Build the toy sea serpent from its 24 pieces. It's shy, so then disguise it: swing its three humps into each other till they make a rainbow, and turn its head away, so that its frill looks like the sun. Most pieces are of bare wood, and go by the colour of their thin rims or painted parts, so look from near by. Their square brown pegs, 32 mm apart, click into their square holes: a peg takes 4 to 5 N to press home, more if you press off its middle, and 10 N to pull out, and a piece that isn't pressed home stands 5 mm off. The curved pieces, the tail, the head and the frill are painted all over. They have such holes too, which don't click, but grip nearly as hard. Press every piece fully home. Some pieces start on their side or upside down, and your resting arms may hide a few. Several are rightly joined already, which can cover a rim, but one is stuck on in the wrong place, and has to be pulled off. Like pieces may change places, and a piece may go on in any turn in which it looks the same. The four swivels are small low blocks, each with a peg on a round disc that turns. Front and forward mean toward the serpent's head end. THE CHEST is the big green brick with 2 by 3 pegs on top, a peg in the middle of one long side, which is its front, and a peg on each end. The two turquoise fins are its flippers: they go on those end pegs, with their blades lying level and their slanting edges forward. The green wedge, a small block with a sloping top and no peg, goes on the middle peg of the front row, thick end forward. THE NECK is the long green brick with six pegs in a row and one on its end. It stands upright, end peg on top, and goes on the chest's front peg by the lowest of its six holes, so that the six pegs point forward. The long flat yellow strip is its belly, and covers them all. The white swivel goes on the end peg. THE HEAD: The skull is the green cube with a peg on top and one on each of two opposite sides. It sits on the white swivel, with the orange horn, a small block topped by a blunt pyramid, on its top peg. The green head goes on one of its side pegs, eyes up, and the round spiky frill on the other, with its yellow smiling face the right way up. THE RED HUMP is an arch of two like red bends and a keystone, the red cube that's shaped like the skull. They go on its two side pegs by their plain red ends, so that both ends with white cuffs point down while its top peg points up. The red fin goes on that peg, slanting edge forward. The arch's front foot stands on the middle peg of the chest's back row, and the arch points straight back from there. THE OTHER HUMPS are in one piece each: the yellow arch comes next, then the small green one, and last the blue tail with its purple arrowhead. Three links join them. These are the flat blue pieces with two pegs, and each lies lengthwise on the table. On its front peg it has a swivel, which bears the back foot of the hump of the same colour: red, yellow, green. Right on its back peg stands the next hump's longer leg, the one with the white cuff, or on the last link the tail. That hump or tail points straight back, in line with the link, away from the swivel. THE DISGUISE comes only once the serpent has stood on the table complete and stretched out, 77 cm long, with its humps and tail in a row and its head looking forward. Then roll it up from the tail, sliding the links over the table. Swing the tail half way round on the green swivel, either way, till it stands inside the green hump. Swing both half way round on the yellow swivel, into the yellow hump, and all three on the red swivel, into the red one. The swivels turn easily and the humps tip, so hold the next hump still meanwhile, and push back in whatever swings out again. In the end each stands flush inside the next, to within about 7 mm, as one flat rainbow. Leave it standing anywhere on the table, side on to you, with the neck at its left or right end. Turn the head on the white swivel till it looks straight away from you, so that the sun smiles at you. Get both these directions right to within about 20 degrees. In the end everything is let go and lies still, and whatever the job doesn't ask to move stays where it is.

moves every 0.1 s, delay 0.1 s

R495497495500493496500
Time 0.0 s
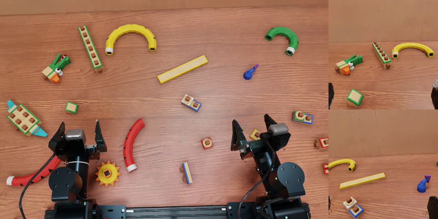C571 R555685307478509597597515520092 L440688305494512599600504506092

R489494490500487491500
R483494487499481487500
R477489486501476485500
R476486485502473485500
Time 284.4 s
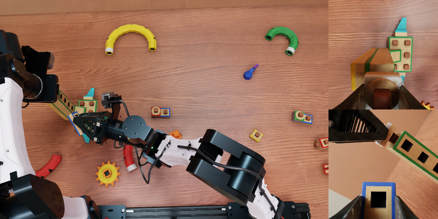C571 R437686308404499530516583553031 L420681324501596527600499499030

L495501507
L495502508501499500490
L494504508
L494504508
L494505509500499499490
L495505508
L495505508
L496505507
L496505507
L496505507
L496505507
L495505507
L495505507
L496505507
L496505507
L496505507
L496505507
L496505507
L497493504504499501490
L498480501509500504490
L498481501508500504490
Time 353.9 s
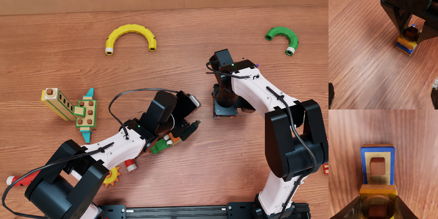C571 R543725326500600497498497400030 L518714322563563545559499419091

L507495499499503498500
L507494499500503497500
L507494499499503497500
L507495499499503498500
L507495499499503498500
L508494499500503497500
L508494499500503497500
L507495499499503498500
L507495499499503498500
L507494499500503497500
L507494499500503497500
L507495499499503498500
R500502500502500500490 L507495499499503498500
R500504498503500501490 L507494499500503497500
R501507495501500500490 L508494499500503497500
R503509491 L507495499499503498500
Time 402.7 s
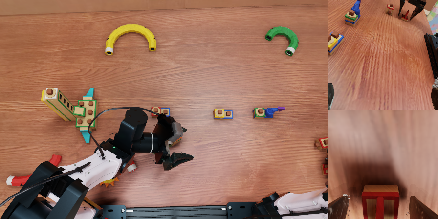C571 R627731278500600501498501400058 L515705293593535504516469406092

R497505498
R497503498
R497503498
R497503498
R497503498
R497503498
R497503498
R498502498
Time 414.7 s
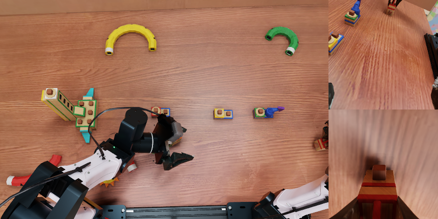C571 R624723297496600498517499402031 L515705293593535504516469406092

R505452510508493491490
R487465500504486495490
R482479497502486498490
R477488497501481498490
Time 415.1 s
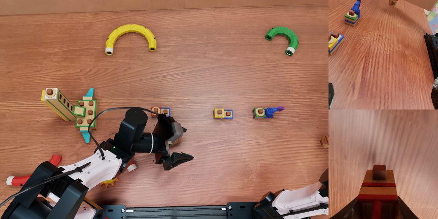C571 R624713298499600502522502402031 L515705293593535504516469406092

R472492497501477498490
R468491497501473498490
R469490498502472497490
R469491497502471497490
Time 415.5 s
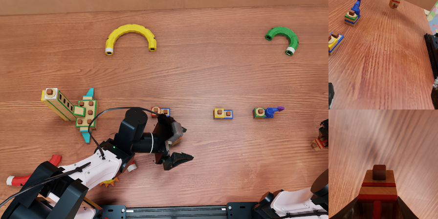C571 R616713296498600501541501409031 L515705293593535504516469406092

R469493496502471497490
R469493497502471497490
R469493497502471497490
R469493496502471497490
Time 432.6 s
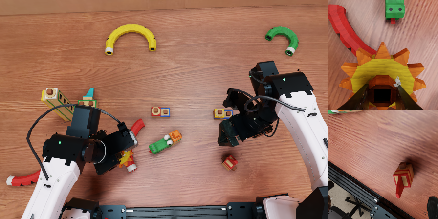C571 R543694295460589479584545531091 L467704288539591515547494412026

R482483515492511522500 L538463525508505470490
R483482515492512522500 L537463524508504470490
R483482516492512522500 L537463522507504469490
R483482516492513522500 L536469518503503469490
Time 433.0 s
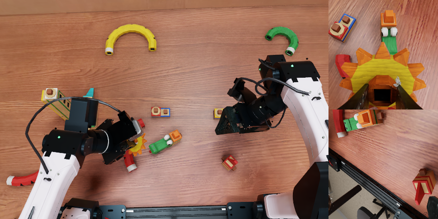C571 R541690299444579476578560516091 L476698295560578520541492409026

R484481517492513522500 L534476512500503470490
R484481517493514522500 L534478509498503470490
R485480518494514522500 L533479507497503470490
R485481517494514522500 L534475508497504470490
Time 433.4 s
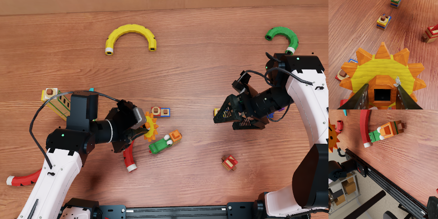C571 R538687303427565478567575499091 L486690303579555527538491408026

R485481516493514523500 L533475507495505471490
R486482515491515523500 L532478507493505472490
R486483514489515523500 L530481506491505473490
R488487511488513520500 L524489503488505478490
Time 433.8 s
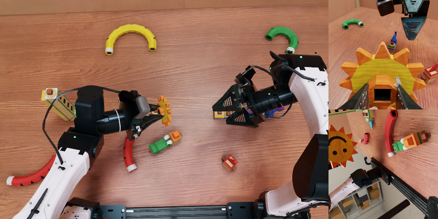C571 R535682308414549486550585486091 L497679310592525529531494405026

R489490507488511517500 L518496502485504483490
R491493505488509515500 L515498503486503487490
R492494504488509514500 L514497505489503488490
R491495504488509514500 L511506505491502491490
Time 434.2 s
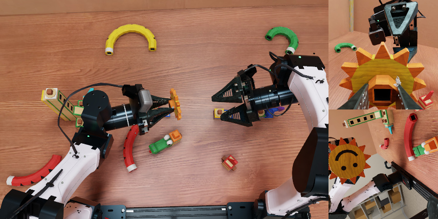C571 R532679311407535491536589473091 L503674312597506525525487404026

R490494503487509514500 L508516505490501494490
R489493504488509513500 L506522504491501496490
R488492504487508513500 L505521505494500496490
R484493500489506511500 L503516504495500497490
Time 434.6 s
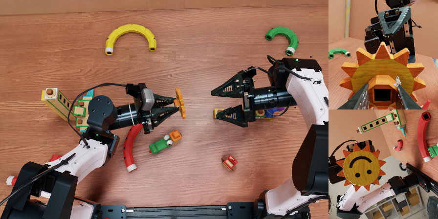C571 R530678313403525497524589462091 L506676313598498522522483404026

R480494497493503508500 L501511504495499499490
R479492492493502506500 L500504503497499500490
R482490489492501505500 L500502503
R485491488489501505500 L500501503
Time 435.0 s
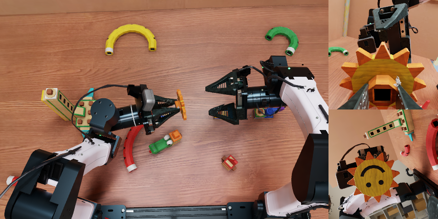C571 R526678316402520501519591463091 L507678313598497522521479404026

R486495488490500505500 L500501503
R488496488491500504500 L500500503
R491495490492499504500 L500500503
R493494493494499503500 L500500503
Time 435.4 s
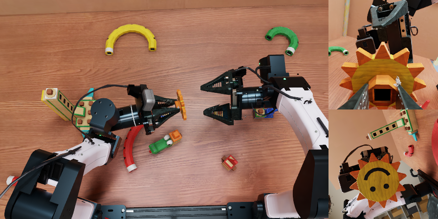C571 R523678316402519502516590459091 L507678313598498522521479405026

R495494494497498503500 L500499503
R495495493499498503500 L500499503
R495495494500498503500 L500499503
R495495494501498503500 L500499503
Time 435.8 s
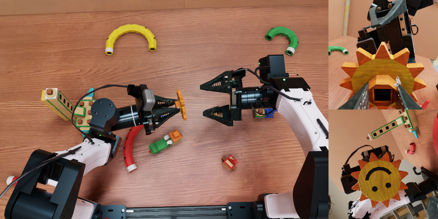C571 R522677316402519502516588454091 L507678313598498522521478405026

R495495493501498503500 L500499503
R495495493501497503500 L500499503
R495495492501497503500 L500499502
R495495492502497503500 L500498502
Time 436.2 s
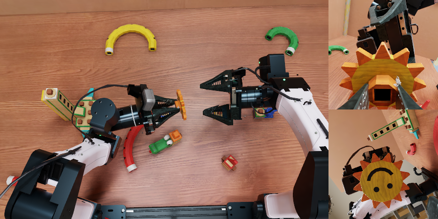C571 R522677316402519502516587453092 L507679313597498522521478405026

R495495494504497503500 L500498502
R495495494504497503500 L500499502
R495495494504497503500 L500498502
R495495494504497503500 L500498502
R495495494504497503500 L500498502
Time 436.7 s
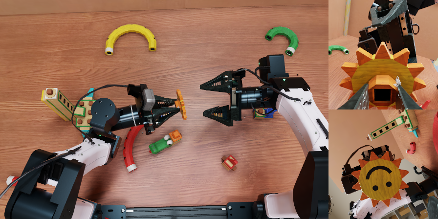C571 R522677316402519502516587453092 L507679313597498522521478405026

R496495495503498502500 L500498502
R497496496502499502500 L500498502
R497496496502499502500 L500498502
R497496494 L500498502
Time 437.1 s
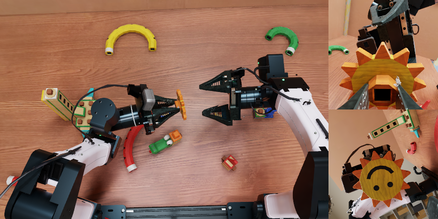C571 R522677316402518501515588455092 L507679313597498522521478405026

R497497493 L500498502
R497497493 L500498502
R497497492 L500498501
R497497492 L500499501
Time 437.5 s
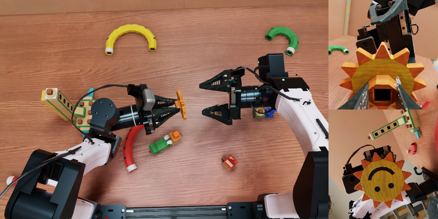C571 R522677316402518502515588455092 L507679314597498522521478405026

R497497492
R497497492
R492498490 L500500500
R486499489 L500501499499500500490
R483500487496498502500
R484502487491499501500
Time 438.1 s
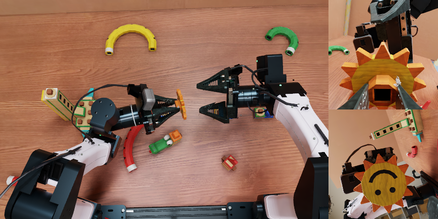C571 R519676317401516502515592463092 L507679314597498522521478405026

R488505489490500500500
R490505490490501499500
R491505492492501499500
R490505493494501499500
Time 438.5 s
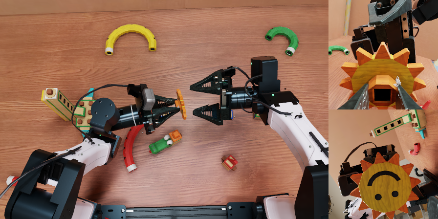C571 R515676316401515501514591460092 L507679314597498523522478405026

R491505493494501499500
R494505493494501499500
R497504495495501499500
R498503495497500499500
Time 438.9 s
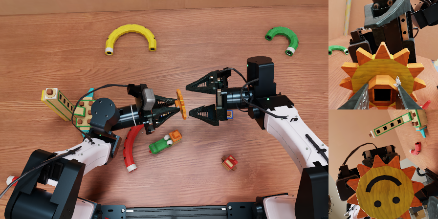C571 R513677316401515501513589457092 L507679314597498523522478405026

R498503495
R498503495
R498502495
R498502495
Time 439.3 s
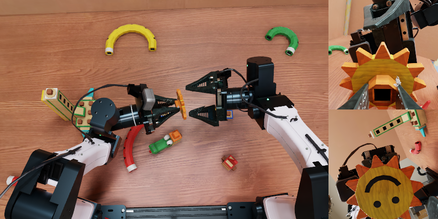C571 R513677315401515501514589456092 L507679314597498523522478405026

R498503495
R498503495
R498502496
R498503495
R499502496
R498503496
R498502496
R498502496
R498502496
R498502496
R498502496
R496503496500499498500
R494505496
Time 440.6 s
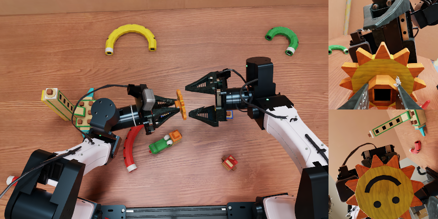C571 R512678315401516500514588455092 L507679313597498522522477405026

R492504498501499497500
R491502500502500497500
R491502500
R491501502
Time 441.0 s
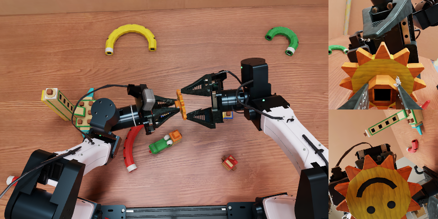C571 R510678314402518499517588456092 L507679313597498522522477405026

R492502501500501498500
R493504499498501497500
R496504499
R498502500
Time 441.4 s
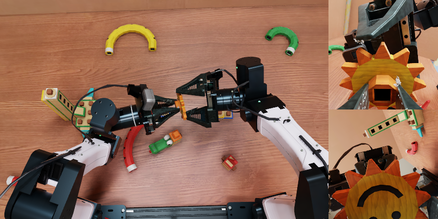C571 R507678314402520499518589457092 L507679313597498522522477405026

hold
hold
hold
hold
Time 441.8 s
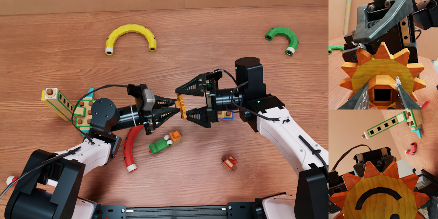C571 R507679314402520499519588457092 L507679313597498522522477405026

hold
hold
hold
R500499500501500500460
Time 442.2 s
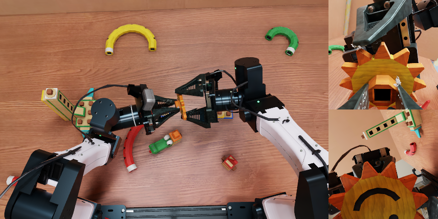C571 R507679314402521499519588456092 L507679313597498522522477405026

R500499500501500500460
R500499500501500500460
R500499500501500500460
R500499500501500500460
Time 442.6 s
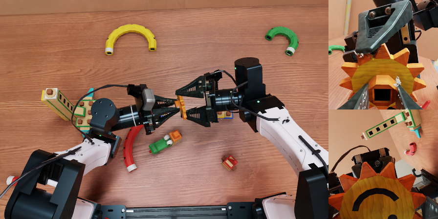C571 R507679314402521499519588456081 L507679313597498523522477405026

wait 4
L500501500500500500532
L500501500500500500532
L500501500500500500524
hold
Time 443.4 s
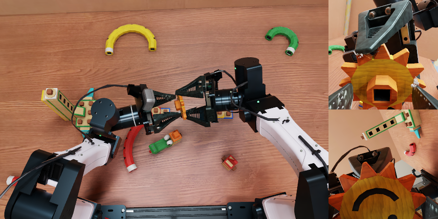C571 R507679314402521500519588456081 L507679313597498523522477405056

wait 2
L486499496501500500500
L471497493
L472495493503501500500
L472495492503501505500
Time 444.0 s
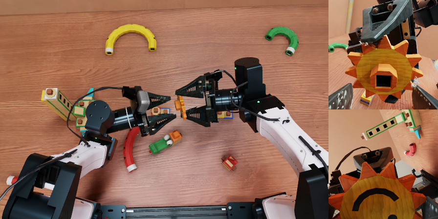C571 R507679314402521500519588456081 L501679313597498525524478405056

L471500490502502511500
L480497492507501516500
L494490496515502519500
R510496504501499501490 L503488502520502521500
